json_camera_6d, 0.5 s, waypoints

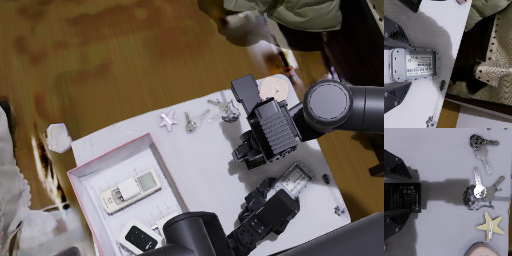R 144 57 874, -3 25 97, 93 -35 12, 48. L 224 152 882, 60 -32 74, 66 71 -23, 56. Camera 905, 0 -30 -95
{"right": {"position": [0.144, 0.057, 0.874], "rotation": [-0.371, -0.901, 0.224, 0.928, -0.352, 0.123], "gripper": 0.048}, "left": {"position": [0.224, 0.152, 0.882], "rotation": [0.451, -0.624, -0.638, 0.663, 0.713, -0.228], "gripper": 0.056}}

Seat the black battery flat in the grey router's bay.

{"right": {"position": [0.208, 0.041, 0.880], "rotation": [0.151, -0.968, 0.201, 0.988, 0.156, 0.012], "gripper": 0.030}, "left": {"position": [0.224, 0.152, 0.882], "rotation": [0.451, -0.624, -0.638, 0.663, 0.713, -0.228], "gripper": 0.046}}
